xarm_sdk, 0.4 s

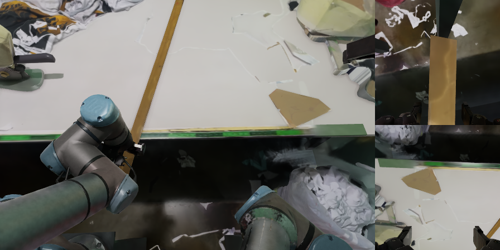R 371 -352 436, 49 0 -87, -2 100 -2, 88. L 328 194 15, 0 -1 -100, 23 97 -1, 59. Camera 76 10 778, 42 -3 -91, -3 -100 1
right.set_servo_cartesian([371.5, -352.3, 436.4, -179.0, 29.1, -178.5])
right.set_gripper_position(850)
left.set_servo_cartesian([328.5, 194.3, 15.2, -179.7, 0.2, 166.7])
left.set_gripper_position(577)

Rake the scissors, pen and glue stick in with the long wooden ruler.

left.set_servo_cartesian([328.7, 197.8, 17.9, -179.9, -0.3, 166.7])
left.set_gripper_position(185)
